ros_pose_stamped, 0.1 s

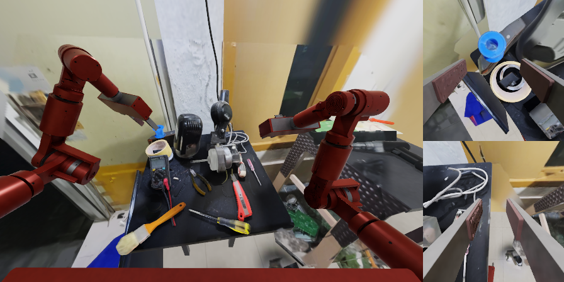R 591 -236 126, 66 10 -74, 15 -99 0, 32. L 625 270 154, 43 -19 -88, -43 -90 -1, 72. Base. Head 0 37. Camera 107 1 469, 79 0 -61, 0 -100 0
right_pose: {position: {x: 0.5914, y: -0.2356, z: 0.1256}, orientation: {x: -0.931, y: -0.072, z: -0.357, w: 0.028}}
right_gripper: {position: 0.0320}
left_pose: {position: {x: 0.6254, y: 0.2698, z: 0.1538}, orientation: {x: 0.946, y: -0.213, z: 0.239, w: 0.049}}
left_gripper: {position: 0.0717}
base: {forward: 0.0000, left: 0.0000, turn_left: 0.000}
head: {pan: 0.000, tilt: 0.648}

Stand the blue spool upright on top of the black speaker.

right_pose: {position: {x: 0.5915, y: -0.2357, z: 0.1255}, orientation: {x: -0.931, y: -0.072, z: -0.357, w: 0.028}}
right_gripper: {position: 0.0323}
left_pose: {position: {x: 0.6139, y: 0.2715, z: 0.1591}, orientation: {x: 0.946, y: -0.214, z: 0.237, w: 0.050}}
left_gripper: {position: 0.0720}
